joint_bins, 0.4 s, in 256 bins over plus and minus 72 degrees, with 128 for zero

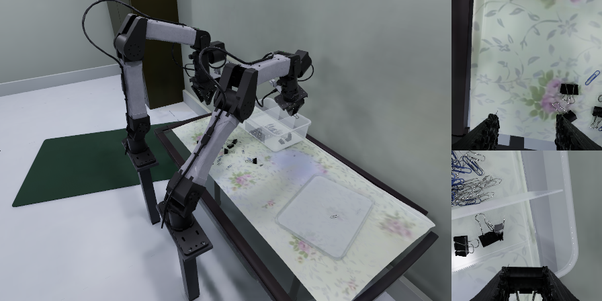R joints 17 138 135 -59 -2 -64, 548 -24 135, 42 17 -89, 90 -18 39, 23. L joints 6 95 78 -70 0 -5, 306 230 135, 5 0 -100, 18 -98 1, 40. Camera -153 -679 631, 42 69 -59, 85 -52 0

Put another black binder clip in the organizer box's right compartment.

128 141 131 127 128 128 0 128 128 128 128 128 128 109
